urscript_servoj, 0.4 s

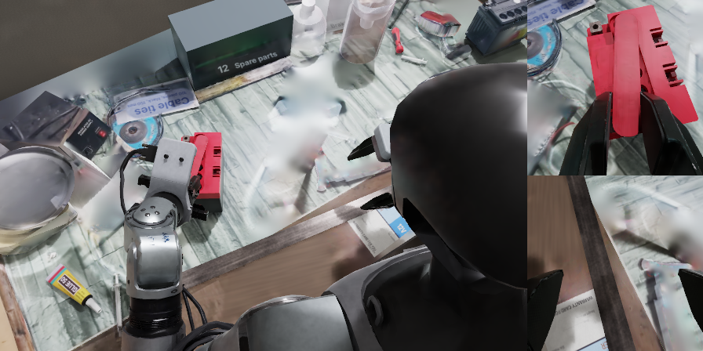R joints -70 -73 78 -20 54 9 29, 228 -45 93, 7 76 -65, 99 -11 -1, 81. L joints -11 48 19 -32 -30 67 -28, 291 217 98, 70 -30 -64, -44 -89 -7, 19. Camera -35 175 701, 45 -11 -89, -23 -97 0
servoj([-1.2140, -1.2733, 1.3624, -0.3511, 0.9421, 0.1533, 0.5135]) # right
rq_move(2) # right
servoj([-0.1944, 0.8336, 0.3236, -0.5540, -0.5175, 1.1634, -0.4837]) # left
rq_move(194) # left

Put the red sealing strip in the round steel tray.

rq_move(0) # right
servoj([-0.3913, 0.6932, 0.5982, -0.6159, -0.5996, 1.5878, -0.1586]) # left
rq_move(255) # left
